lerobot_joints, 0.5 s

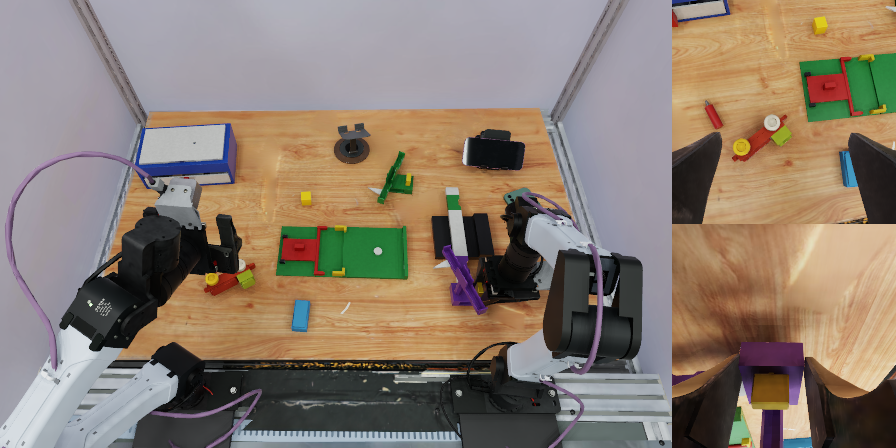R joints -7 85 45 -55 -1 84, 202 -290 32, -9 2 -100, -100 1 9, 44. L joints -31 34 51 -45 -17 -14, 206 233 257, 87 -18 -46, -16 -98 8, 90. Camera -196 -4 958, 52 2 -85, 1 -100 -2
{"right_j1.pos": -6.7, "right_j2.pos": 85.4, "right_j3.pos": 45.1, "right_j4.pos": -54.7, "right_j5.pos": -0.6, "right_j6.pos": 84.1, "right_grip.pos": 48, "left_j1.pos": -30.8, "left_j2.pos": 34.2, "left_j3.pos": 50.5, "left_j4.pos": -44.7, "left_j5.pos": -17.1, "left_j6.pos": -13.6, "left_grip.pos": 99}

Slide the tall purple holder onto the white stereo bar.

{"right_j1.pos": -7.6, "right_j2.pos": 84.9, "right_j3.pos": 45.3, "right_j4.pos": -55.4, "right_j5.pos": -0.6, "right_j6.pos": 83.7, "right_grip.pos": 0, "left_j1.pos": -30.8, "left_j2.pos": 34.2, "left_j3.pos": 50.5, "left_j4.pos": -44.7, "left_j5.pos": -17.1, "left_j6.pos": -13.6, "left_grip.pos": 99}
